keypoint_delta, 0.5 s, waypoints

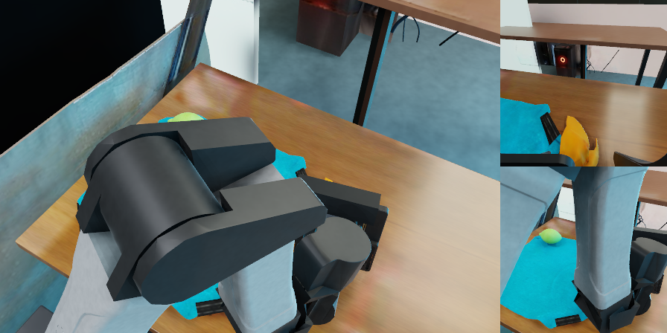R 117 590 385, 30 23 93, 95 0 -31, 74. Camera 610, 0 77 63, 100 0 0

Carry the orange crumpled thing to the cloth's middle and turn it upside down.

R507515519496495502505495499
